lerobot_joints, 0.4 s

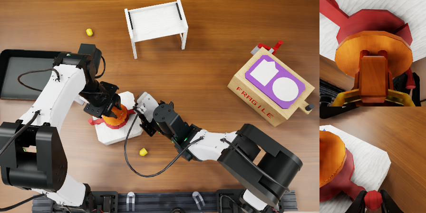R joints 49 105 36 38 2 -2, 290 83 65, 58 63 -51, 75 -66 3, 17. L joints -6 101 72 -70 21 -68, 265 155 106, -19 -35 -92, 88 -47 -1, 25. Camera 29 22 903, 30 0 -95, -1 -100 0
{"right_j1.pos": 49.0, "right_j2.pos": 104.9, "right_j3.pos": 36.3, "right_j4.pos": 38.2, "right_j5.pos": 2.0, "right_j6.pos": -2.1, "right_grip.pos": 18, "left_j1.pos": -5.6, "left_j2.pos": 101.0, "left_j3.pos": 71.7, "left_j4.pos": -69.7, "left_j5.pos": 21.4, "left_j6.pos": -67.7, "left_grip.pos": 26}

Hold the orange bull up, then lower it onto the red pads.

{"right_j1.pos": 49.0, "right_j2.pos": 103.8, "right_j3.pos": 35.3, "right_j4.pos": 37.1, "right_j5.pos": 2.2, "right_j6.pos": -2.3, "right_grip.pos": 27, "left_j1.pos": -5.6, "left_j2.pos": 101.0, "left_j3.pos": 71.7, "left_j4.pos": -69.7, "left_j5.pos": 21.4, "left_j6.pos": -67.7, "left_grip.pos": 13}
